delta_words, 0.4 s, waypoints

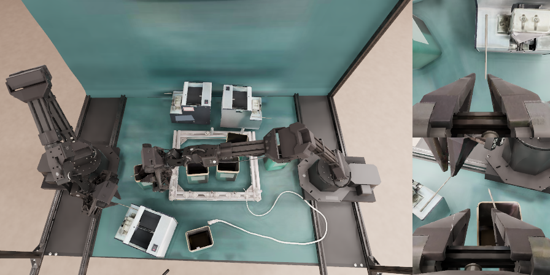R -219 829 260, -81 56 -17, -21 -1 98, 25. L -307 867 184, 45 89 -13, -30 1 -96, 14. Camera 979, 1 89 45, 100 -1 0

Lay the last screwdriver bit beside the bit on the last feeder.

R right 3 down 28 near 2 ccw 1 tipright 2 close 1 L right 17 up 27 away 16 tipnear 1 ccw 17 tipleft 1 open 1
